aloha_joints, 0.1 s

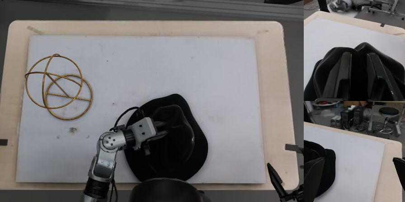R joints 18 -20 -64 -36 33 37 70, 180 -277 304, 88 40 -27, 40 -91 -3, 82. L joints -18 15 -8 -13 3 24 -59, 265 -2 180, 34 -88 -33, -93 -36 0, 14. Camera 105 33 1074, 25 1 -97, 5 -100 0
[-0.308, 0.261, -0.140, -0.222, 0.058, 0.419, -1.030, 0.17, 0.316, -0.356, -1.109, -0.632, 0.582, 0.648, 1.224, 1.00]

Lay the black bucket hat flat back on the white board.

[-0.285, 0.243, -0.149, -0.155, 0.057, 0.332, -1.019, 0.00, 0.316, -0.356, -1.109, -0.632, 0.582, 0.648, 1.224, 1.00]
